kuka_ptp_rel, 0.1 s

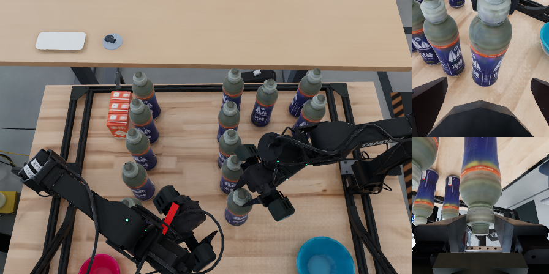R joints 8 82 78 -42 -13 -13, -95 -73 259, -32 64 -70, -90 -45 0, 39. L joints -33 112 111 -64 -42 -56, -146 20 253, 39 -63 -68, -84 -54 1, 76. Camera -293 4 1018, 42 1 -91, -1 -100 -1

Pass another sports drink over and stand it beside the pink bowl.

R: GRIP(0.0)
L: PTP_REL {A1 1.94, A2 2.35, A3 2.60, A4 0.94, A5 0.56, A6 1.81}
L: GRIP(76.9)
